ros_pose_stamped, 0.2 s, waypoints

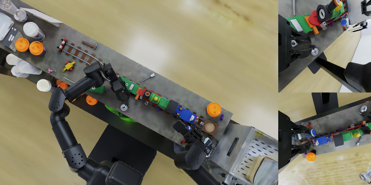R 450 -207 188, 26 -1 -96, 94 -20 26, 28. L 397 211 35, -36 -60 -72, -85 52 0, 25. Camera 389 102 1438, 6 4 -100, 52 -85 0
right_pose: {position: {x: 0.4497, y: -0.2074, z: 0.1878}, orientation: {x: 0.768, y: 0.626, z: 0.102, w: 0.086}}
right_gripper: {position: 0.0285}
left_pose: {position: {x: 0.3966, y: 0.2111, z: 0.0351}, orientation: {x: 0.453, y: -0.808, z: 0.186, w: 0.328}}
left_gripper: {position: 0.0247}

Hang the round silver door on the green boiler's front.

right_pose: {position: {x: 0.4498, y: -0.2074, z: 0.1879}, orientation: {x: 0.768, y: 0.626, z: 0.102, w: 0.086}}
right_gripper: {position: 0.0301}
left_pose: {position: {x: 0.3934, y: 0.2085, z: 0.0312}, orientation: {x: 0.455, y: -0.806, z: 0.187, w: 0.329}}
left_gripper: {position: 0.0242}
